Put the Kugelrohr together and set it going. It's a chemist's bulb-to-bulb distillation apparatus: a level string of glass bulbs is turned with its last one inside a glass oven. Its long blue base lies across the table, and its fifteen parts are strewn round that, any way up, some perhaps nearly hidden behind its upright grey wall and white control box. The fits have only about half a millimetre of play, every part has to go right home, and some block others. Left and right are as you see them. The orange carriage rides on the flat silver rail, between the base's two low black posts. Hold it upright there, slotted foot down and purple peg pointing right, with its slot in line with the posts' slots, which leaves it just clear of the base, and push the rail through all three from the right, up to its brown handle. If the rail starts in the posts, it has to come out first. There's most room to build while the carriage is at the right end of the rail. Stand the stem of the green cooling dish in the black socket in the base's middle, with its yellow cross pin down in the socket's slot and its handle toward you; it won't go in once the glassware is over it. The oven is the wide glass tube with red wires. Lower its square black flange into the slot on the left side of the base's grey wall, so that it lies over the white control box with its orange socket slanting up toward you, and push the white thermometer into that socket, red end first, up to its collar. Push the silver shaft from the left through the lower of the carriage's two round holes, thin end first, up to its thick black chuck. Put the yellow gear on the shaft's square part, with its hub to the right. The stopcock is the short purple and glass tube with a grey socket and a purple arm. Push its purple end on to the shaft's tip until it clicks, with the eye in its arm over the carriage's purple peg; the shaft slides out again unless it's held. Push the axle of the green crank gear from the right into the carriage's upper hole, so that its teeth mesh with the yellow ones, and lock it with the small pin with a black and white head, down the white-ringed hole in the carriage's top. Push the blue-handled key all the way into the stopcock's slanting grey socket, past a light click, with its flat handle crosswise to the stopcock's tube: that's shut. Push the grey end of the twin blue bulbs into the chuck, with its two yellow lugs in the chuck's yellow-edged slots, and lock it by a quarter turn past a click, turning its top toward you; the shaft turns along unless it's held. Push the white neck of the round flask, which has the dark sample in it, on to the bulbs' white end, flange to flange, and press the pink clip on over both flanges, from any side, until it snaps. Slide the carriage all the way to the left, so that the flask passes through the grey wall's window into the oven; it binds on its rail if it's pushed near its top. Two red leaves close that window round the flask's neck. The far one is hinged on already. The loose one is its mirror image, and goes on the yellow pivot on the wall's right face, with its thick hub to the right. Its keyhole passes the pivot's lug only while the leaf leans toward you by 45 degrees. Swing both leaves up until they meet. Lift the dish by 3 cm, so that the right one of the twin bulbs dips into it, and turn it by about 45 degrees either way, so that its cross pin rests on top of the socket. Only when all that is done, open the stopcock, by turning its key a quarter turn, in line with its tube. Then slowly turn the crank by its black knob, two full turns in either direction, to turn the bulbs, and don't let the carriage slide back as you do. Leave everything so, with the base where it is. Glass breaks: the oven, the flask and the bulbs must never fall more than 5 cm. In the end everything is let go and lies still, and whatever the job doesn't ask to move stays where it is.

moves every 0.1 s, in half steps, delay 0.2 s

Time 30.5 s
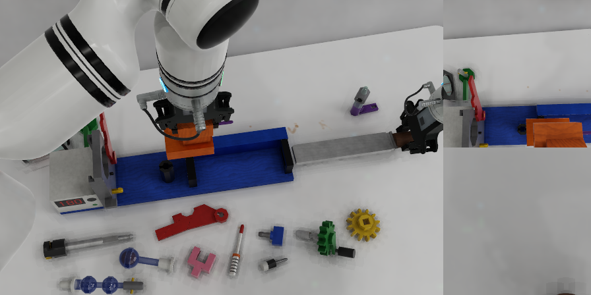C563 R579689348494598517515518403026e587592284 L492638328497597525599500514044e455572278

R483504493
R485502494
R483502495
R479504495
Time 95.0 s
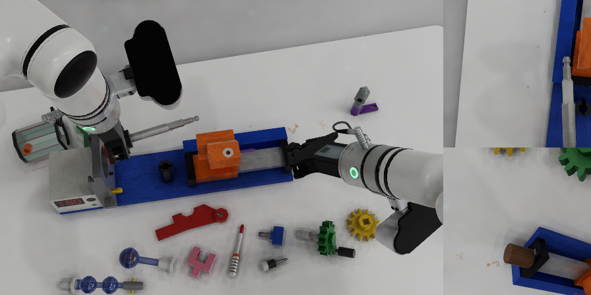C563 R526669334455573551419491442000e594616249 L464666334498597524526523406026e434574271

R497488495478514527500 L499510494
R495490495478514527500 L505498505
R495492491476514527500 L499498504
R497490491476512527500e519488509
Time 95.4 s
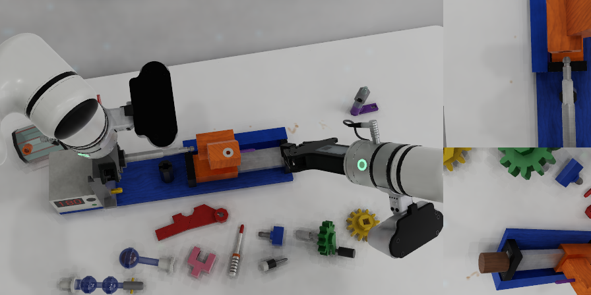C563 R523666332445569547418466454000e596615249 L461672331496597525514525404026e431577269

R497490493476512527500e521488509
R496488497478512527500
R495488495478512527500
R495490493476514527500
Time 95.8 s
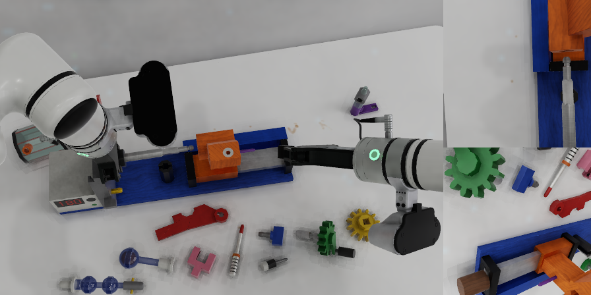C563 R522664330435565540424443470000e599614250 L461672331496597525514526404026e431577269

R495492491476512527500
R491490491475512529500
R491490491475512529500
R491490491475512529500
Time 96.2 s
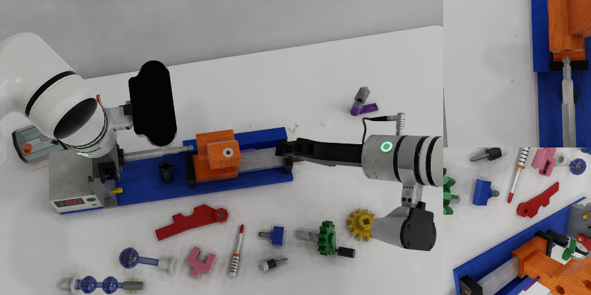C563 R520661330427558536435425487000e599614250 L461672331496597525514526404026e431577269

R491490491475512529500
R481494493475512529500
R472500498476512527500
R467506503485506516500e488500512
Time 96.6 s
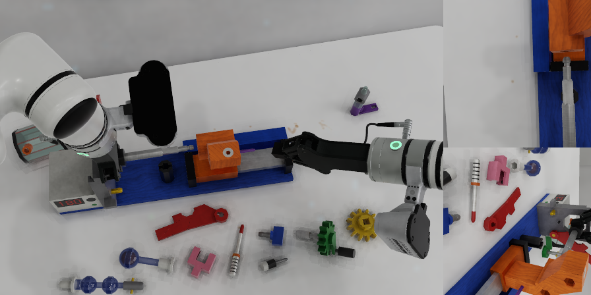C563 R518659329419548534452413507000e597615249 L461672331496597525514526404026e431577269

R469508505495500505500e493498517
R478510509
R482508509
R483506505
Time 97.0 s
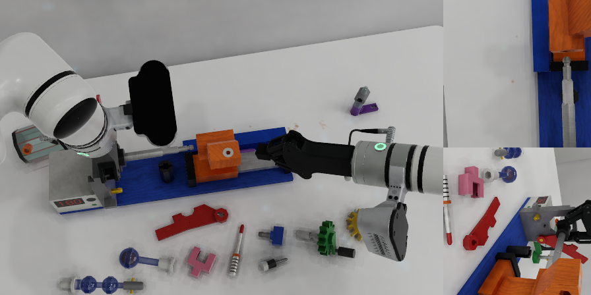C563 R513660329416543533460410516000e594615251 L461672331496597525514526404026e431577269

R488504502
R488502500
R486502498e510496504
R485500496e512496504
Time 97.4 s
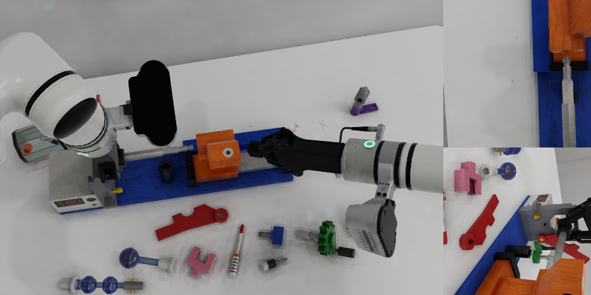C563 R510661330416543533460410516000e592615252 L461672331496597525514526404026e431577269

R494498501
R498496502
hold
hold
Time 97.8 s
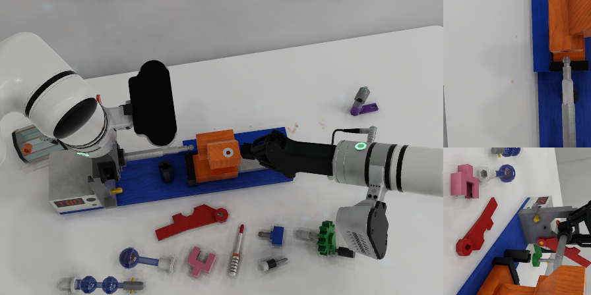C563 R507662330416543533460410516000e593615253 L461672331496597525514526404026e431577269

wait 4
R498500500 L504502501
R496498497 L508504503
R497498495500498502500 L508502501
R497498495 L506502501
R497498495
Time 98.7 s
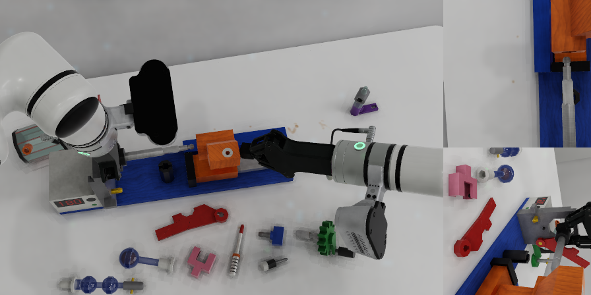C563 R507661330416543533460410516000e593615253 L461672332496597525515526404026e432577270

R496498497e507496505
R496498497e509494505 L508500499
L514500500
L512500502
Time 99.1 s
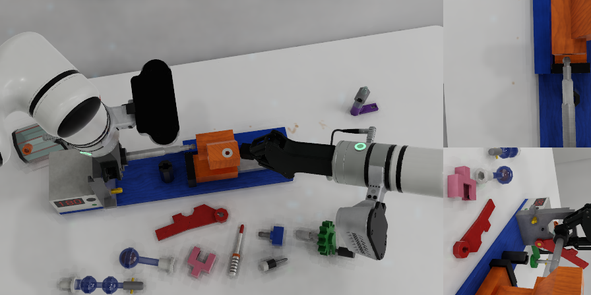C563 R507661329415542533461409516000e594615253 L462672332496597525515526404026e432577270

L510500502500502500490
L512500500
L512502500
L512502500
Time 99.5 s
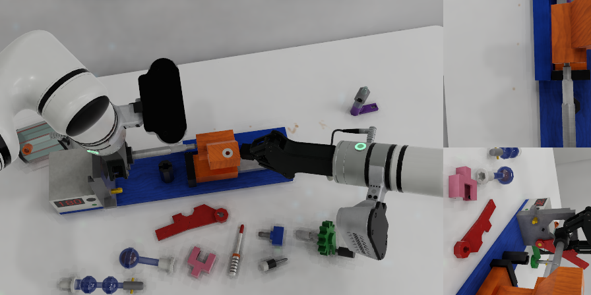C563 R507661329415542533461409516000e594614253 L464672332497597526514526404026e433577271

Re511492506 L512500502
Re513492508 L512500502
L512502502
L512502500
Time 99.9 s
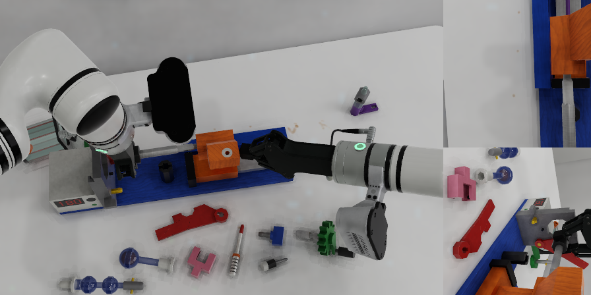C563 R507661329415542533461409516000e595614254 L467672333497597526514526404026e435577271

L512502500
L514500502
L516500502
L516500502
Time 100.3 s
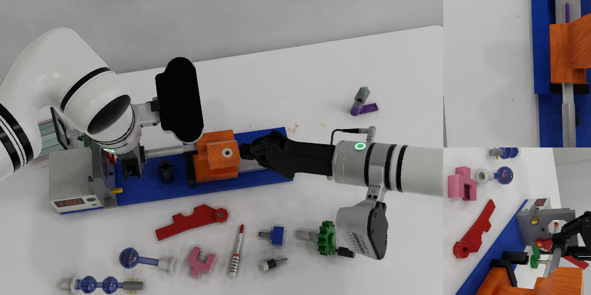C563 R507661329415542533461409516000e596614254 L469672333497597525514526404026e437578272

L514500502
L514500502
L512500502
Re511492508 L514500502
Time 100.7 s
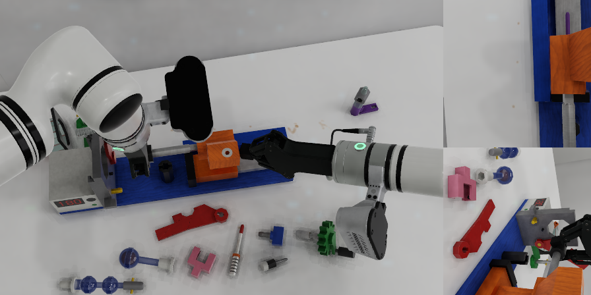C563 R507661329415542533461409516000e596613254 L472672333497597525514526404026e439578273

Re511492508 L514500502
L514500502
L512500502
L514500502
